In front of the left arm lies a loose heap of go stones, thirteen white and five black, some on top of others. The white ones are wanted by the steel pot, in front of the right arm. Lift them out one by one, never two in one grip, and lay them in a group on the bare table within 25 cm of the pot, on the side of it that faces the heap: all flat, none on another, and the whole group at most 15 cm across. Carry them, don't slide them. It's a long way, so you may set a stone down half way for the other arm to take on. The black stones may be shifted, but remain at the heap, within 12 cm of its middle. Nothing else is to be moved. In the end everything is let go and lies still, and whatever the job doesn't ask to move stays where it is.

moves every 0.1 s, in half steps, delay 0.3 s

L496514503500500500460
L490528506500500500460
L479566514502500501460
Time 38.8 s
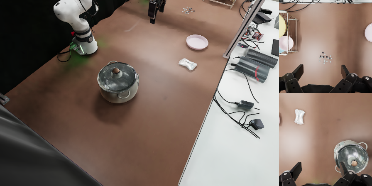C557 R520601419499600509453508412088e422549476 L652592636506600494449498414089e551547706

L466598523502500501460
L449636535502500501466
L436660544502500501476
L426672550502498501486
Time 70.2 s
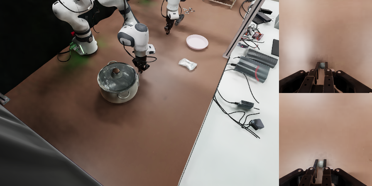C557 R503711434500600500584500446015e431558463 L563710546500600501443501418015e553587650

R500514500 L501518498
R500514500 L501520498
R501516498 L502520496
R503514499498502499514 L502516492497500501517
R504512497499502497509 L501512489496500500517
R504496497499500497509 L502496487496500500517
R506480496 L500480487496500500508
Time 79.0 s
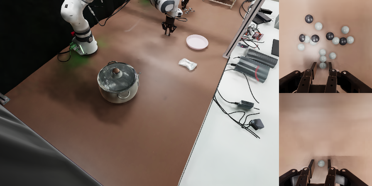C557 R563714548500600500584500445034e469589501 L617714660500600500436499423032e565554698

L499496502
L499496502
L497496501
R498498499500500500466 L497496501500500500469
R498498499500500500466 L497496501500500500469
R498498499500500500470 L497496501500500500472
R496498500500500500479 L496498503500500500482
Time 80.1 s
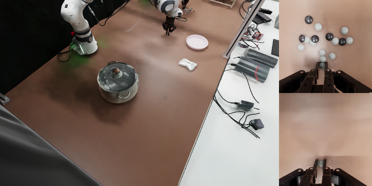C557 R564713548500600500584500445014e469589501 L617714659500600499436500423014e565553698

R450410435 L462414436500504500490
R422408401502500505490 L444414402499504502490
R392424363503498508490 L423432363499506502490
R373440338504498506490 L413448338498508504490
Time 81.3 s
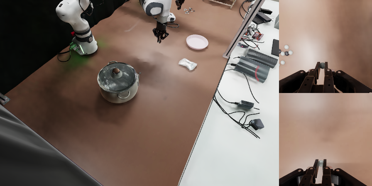C557 R538698499499600499583500444014e445560482 L592693613503600499429501430014e550550693

R382482351502494496490 L428526305502508505490
R382484351502494496490 L428526305502508505490
R387500359502494496490 L432538314502508505490
R394518368502494496490 L436550320504508506490
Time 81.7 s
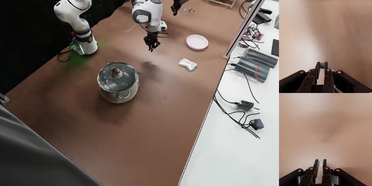C557 R520697473499600499582501443014e433554478 L580692588502600499425501434014e552557680

R411534393502494496490 L448566344504506506490
R427544414502494496490 L461578364503504504490
R455546442502494496490 L478584397
R479550462503492499490 L489582423
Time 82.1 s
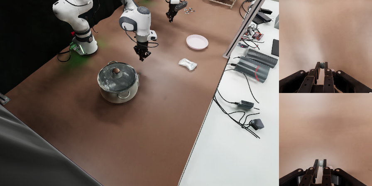C557 R503699449499600499582501443014e425551476 L567694563502600499422501438014e553567666

R502546479503492499490 L501572449
R518544487503492499490 L509562469
R526534488501494498490 L511548479
R530526488501494498490 L511536483
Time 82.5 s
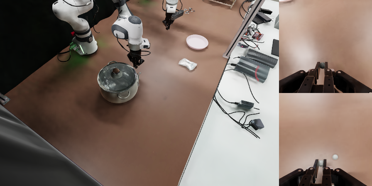C557 R493705440499600499582500443014e424552471 L561703550501600499421500439014e553579656

R527518491 L508526484
R525512495 L505522485
R521506497 L504520487
R519504498 L506520487
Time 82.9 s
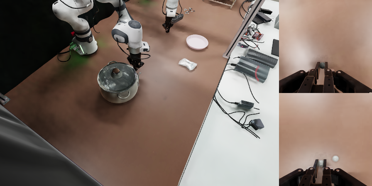C557 R493710438499600500583501444014e427554468 L562708548501600500421501439014e554583653

R519504498 L505518489
R519504498 L504514493
R517504497 L502508496
R510504498
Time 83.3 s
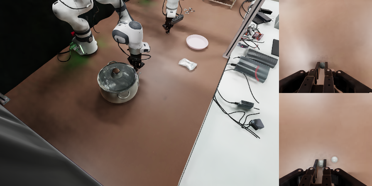C557 R494710438499600500583501445014e428555467 L562709547501600500421500439014e554585652

R505504498 L500496500
L499494502
L498494504
L498496504
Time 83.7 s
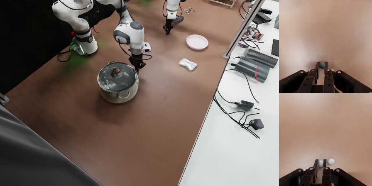C557 R496711438500600500584500446014e429555466 L563711546500600500421500438014e555587651

L500498504
L500496504
L500496504
L500496504
L500496504
L500496504
L500496504
R497506501 L500506504
R497514501 L500516504
R497516501 L498520504
R499516502 L499520502
R499514502501502498514 L500518500499502502517
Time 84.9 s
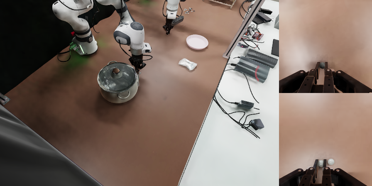C557 R496711438500600500584500446014e429556466 L563710546500600500421500438014e554587651

R501510503501502498509 L501514498499502502517
R501490503501500498509 L502498496499500502517
R501474503 L502482496499500502508
R507448513 L509456509
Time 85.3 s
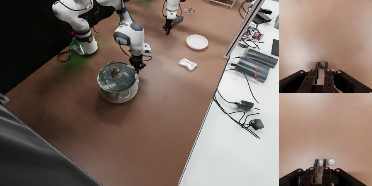C557 R496712438499600500584500446018e430556465 L562711547500600501421501439019e554587651

R513424527 L516432521499502502500
R526412560 L537420561
R536408589 L550418597500506504500
R551424622503500504511 L567440639500508504500
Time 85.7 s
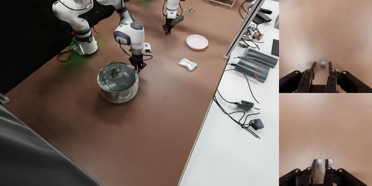C557 R498710438501600499584499445023e429555467 L563708547501600500421501439031e555585652

R562442643503502504511 L576460666499508506500
R571464657503502504509 L579482678498508508500
R576480657504502504500 L575494681496508507500
R578492653504502506500 L572498677495508506500
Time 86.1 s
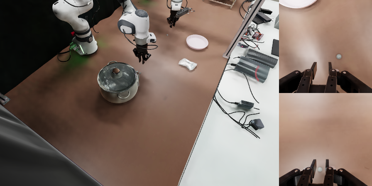C557 R506699450502600499584498446030e425551475 L574698558503600501419503441031e557574661

R583500647504502506500 L570496672493508505500
R587506644504502506500 L570494669493508505500
R591510644504502506500 L571492666492508503500
R594512643504502506500 L573490662492508503500
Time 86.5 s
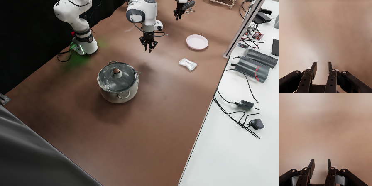C557 R518694475503600499584497446034e428551481 L590697584501600503417503445031e560563675

R596512644504502506500 L576490661492508503500
R597512645504502506500 L579490658493508501500
R597512645503502508500 L583492656491508500500
R597512645501502507500 L581494655492508498500
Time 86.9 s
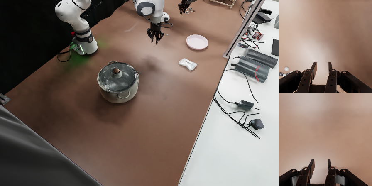C557 R531694497503600499584497446034e437555484 L603697609500600503414502449031e560555687

R600512644501502507500 L579494656492508498500
R596520635501502507500 L571504648492508498500
R594530625501504507500 L565512638492508498500
R583544602499504506500 L553526614494506499500
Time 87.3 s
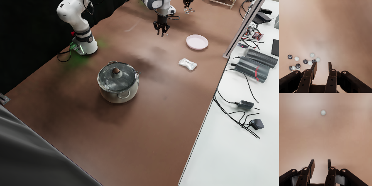C557 R545694521503600500584498447034e448563488 L618697635499600503412501453031e559551697

R572556583499504506500 L543536593494506499500
R555560555499502506500 L531542558494504499500
R541560534 L527548531494504499500
R527554513 L523552507494502499500
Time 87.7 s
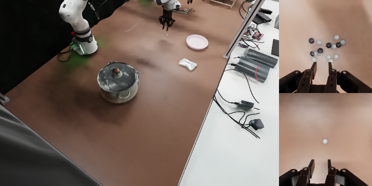C557 R556696541502600500584498446034e459573495 L628698658499600503410501456031e560550703

R518546500 L524552492494502499500
R510532494 L523544485
R508524493 L526534484
R505514494 L524524488
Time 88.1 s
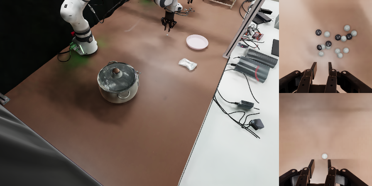C557 R561704548501600500584499446034e466582499 L631703665499600502410500457031e563551704

R504508496 L523516489
R502504496 L520512492
R502504496 L519510494
R500504496 L519510494
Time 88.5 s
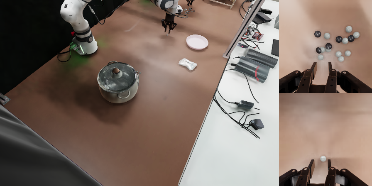C557 R562707548501600500584500446034e467585499 L632707664498600501410499457031e567553703

R501504494 L517512493
R500504496 L514512494
R500504496 L511510496
L505506498
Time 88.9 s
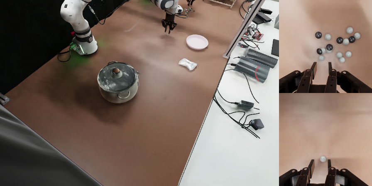C557 R563707548501600500584499446034e467585499 L632707663499600501409499458031e568554703

hold
hold
L499496502
L497496501
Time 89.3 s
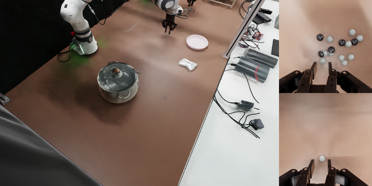C557 R563708547500600500584500446034e468586499 L634709663499600500409499458031e570555702

L497496501
L497496501
L497496501
L497496501
L497496501
L497496501
R500508500 L498504499
R500514500 L499510497
R502520501 L499516497
R503522504 L499520497
R504522504 L497526496
R507522504 L497530496
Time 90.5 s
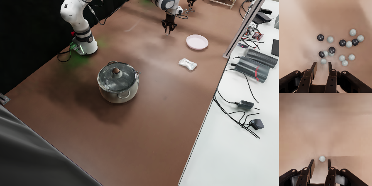C557 R562709547499600499584500446034e468586500 L634709663500600500409500458031e570555702

R509522504 L499532497
R510518503 L499528497
R512512504 L501522498
R512508504 L503516499
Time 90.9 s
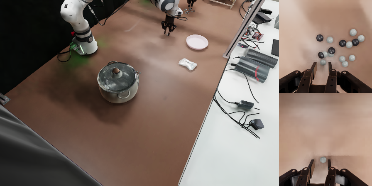C557 R562712547498600499584501446034e469588500 L634711662500600500409499459031e571556702

R513504504 L503512499
R511504505 L505512498
R511504505 L504510497
R509504504 L502508496
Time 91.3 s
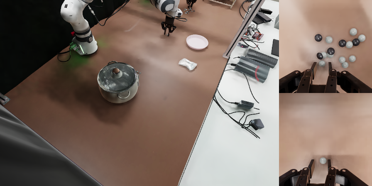C557 R562713547497600499584502445034e469589500 L634712662499600499409499459031e572557701

R507504504 L503506495
R506504501 L500502496
R503502499
hold
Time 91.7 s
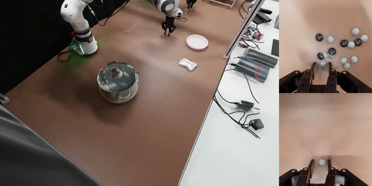C557 R562713547499600499584501446034e469589500 L634714663499600500409499458031e573557701

hold
hold
hold
hold
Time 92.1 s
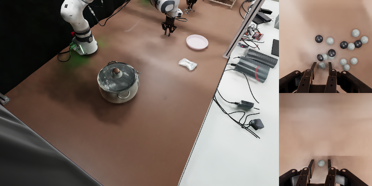C557 R563714547500600500584500446034e470589500 L634714662499600500409499458031e573558700

hold
R500498500500500500466 L500498500500500500469
R500498500500500500466 L500498500500500500469
R497498501500500500469 L500498500500500500472
R497498501500500500479 L500496500500500500483
R496484500500500500486 L500482500500500500486
R496468500500500500486 L500466500500500500486
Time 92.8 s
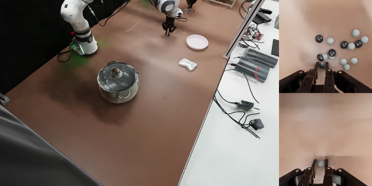C557 R563713547500600500584500446018e470589500 L634714662499600500409499458016e573558700

R487442489500500500486 L490440488500500500486
R479420479 L479420479
R452408444 L452410444501496503490
R420408413 L429408413501494503490
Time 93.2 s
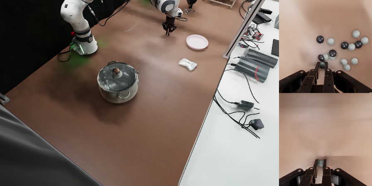C557 R564712547501600500584499446015e468587499 L635712662501600499409500458015e571556701

R389422377501500507490 L402426379500492504490
R369438356503498508490 L387442360500490504490
R359460349504496506490 L381466353500488504490
R354474349504496504490 L384482352499488506490
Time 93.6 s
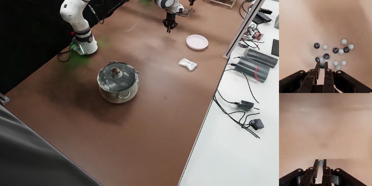C557 R563702541503600499583497445015e464580496 L632701653502600500410502457015e564553701

R353484355504496502490 L391494351501488507490
R355486360 L398500351502488505490
R359486362 L404506347504488506490
R362484364 L406510343504488506490
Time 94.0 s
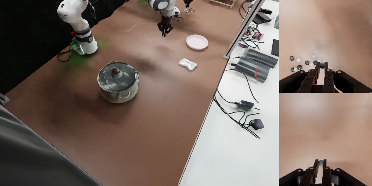C557 R548697517500600499583499444015e453567487 L615695629502600499412502453015e557551697

R367482364 L408512340504490506490
R369482365 L411514339504490504490
R372482367 L411514339504490504490
R375482366 L410514336504490504490
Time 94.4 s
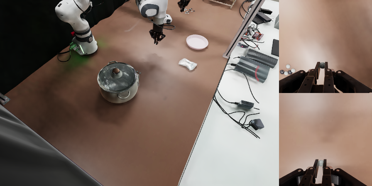C557 R531697495500600499583500444015e440557482 L598694606502600498414501449015e556553689

R374484368 L411514334503490504490
R374486368 L412514333503490504490
R377506376 L417526340504490504490
R384526384 L422536347504490504490
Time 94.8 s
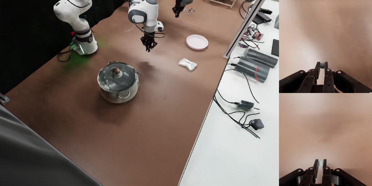C557 R515697472499600500583501444015e429552480 L583694583502600498416500445015e556560677

R399540407 L437554368504490504490
R414548426 L452566386503492504490
R443550449501494498490 L472570417504494502490
R466552465500494500490 L486568439504494502490
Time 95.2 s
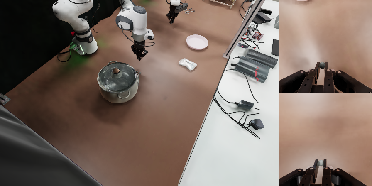C557 R498699452499600500582500443015e422549478 L569695560501600498419500442015e555569664

R489550481503494499490 L499558462
R504546488503494499490 L505546476
R513536493 L509532487
R515526492 L507522490
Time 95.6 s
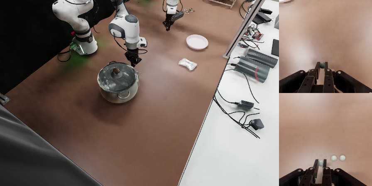C557 R488706443500600499583500444015e423551473 L562706548500600499420499439015e554581654

R514516494 L506514492
R513510497 L504508493
R509506500 L504506493
R506504501 L503506495
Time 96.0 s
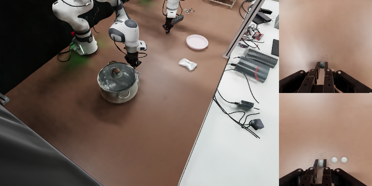C557 R489710442500600500584500445015e425553469 L562709547500600499421500439015e554585652

R506504501 L503506495
R504502500 L503506495
R504502500 L502506496
L501504498
hold
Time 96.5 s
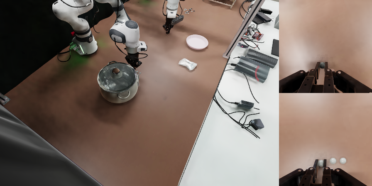C557 R490711441500600500584500445015e426553468 L563709547500600499421499439015e554585652

hold
hold
hold
hold
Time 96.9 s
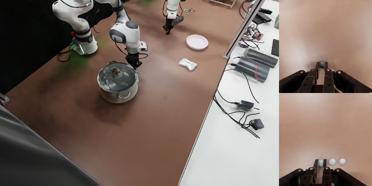C557 R490711441500600500584500446015e426554468 L563710546500600500421500439015e555586651

hold
R500506500 L499508502
R500512500 L499518502
R499514502 L499520502
R499512502 L500518500
R500508500500500500514 L502510496500500500514
R502502501500500500509 L501504494498500499514
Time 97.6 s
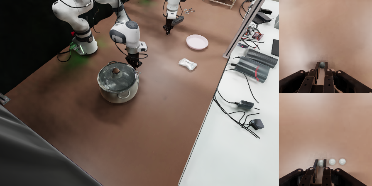C557 R490712441500600500584500446015e427554468 L563711547500600500421500439015e555587651

R503484499500500500509 L501484494498502499514
R502468501 L501468494498502499505
R509442513 L509444509
R512420529 L515424523500500500500
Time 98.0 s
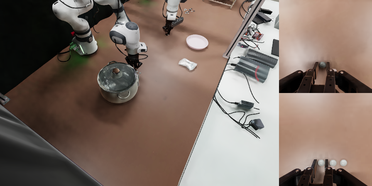C557 R490713441500600500584500446023e428555467 L563713547500600501421500439026e555588650

R530406564 L535412560500498500500
R545404594 L554408594501496503500
R563418628500498504511 L571428634503494504500
R579436651502500505511 L580448661502494505500
